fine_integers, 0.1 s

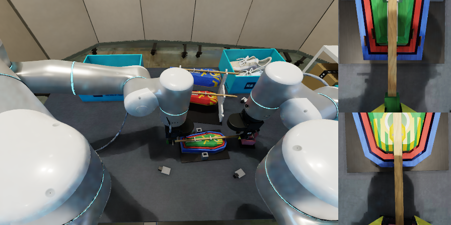R 504 -314 82, 0 1 -100, 100 6 0, 29. L 483 20 74, 1 -1 -100, -100 -6 -1, 14. Camera 141 35 736, 61 -2 -79, -3 -100 0
50446,-31422,8207,-21506,-22845,-63,2892,48258,2032,7423,-22915,21491,-119,1363

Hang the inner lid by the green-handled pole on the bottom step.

50466,-31424,7596,-21522,-22795,-88,2984,48258,2033,7423,-22911,21513,-146,0
